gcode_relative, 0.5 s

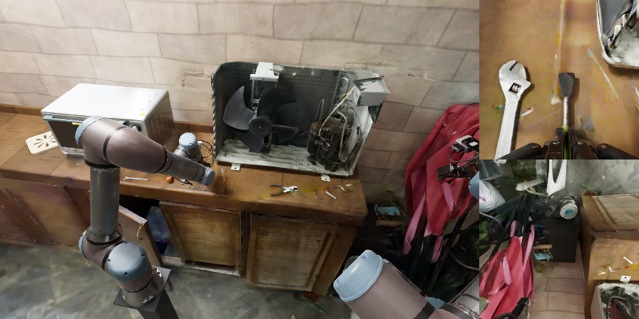R 371 -535 422, 49 -1 -87, -1 100 -2, 88. L 605 430 27, 31 2 -95, 5 -100 0, 8. Camera -341 33 1069, 71 14 -69, 19 -98 0

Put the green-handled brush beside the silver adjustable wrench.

T1 G91 G1 X0.0 Y0.0 Z0.0 A0.0 B0.0 C0.0 S87.6
T2 G91 G1 X0.0 Y-0.3 Z-3.3 A0.0 B0.0 C0.3 S22.1
